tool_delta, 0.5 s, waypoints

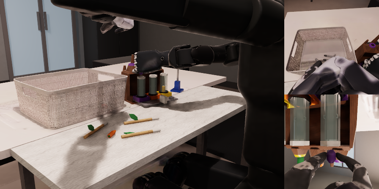R -6 227 1106, -25 42 87, -96 0 -28, 14, tips 7 98 169, 8 137 178, -12 101 122, -23 102 122, -37 101 124. L -101 52 903, -51 59 62, 77 0 64, 38, tips 29 104 164, 31 166 168, 30 111 106, 50 114 101, 65 118 97. Camera 357, 0 28 96, 100 0 0

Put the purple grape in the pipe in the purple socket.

R506499500500501500498t500500500i500500500 L500500501500500500499t500501500i500499500
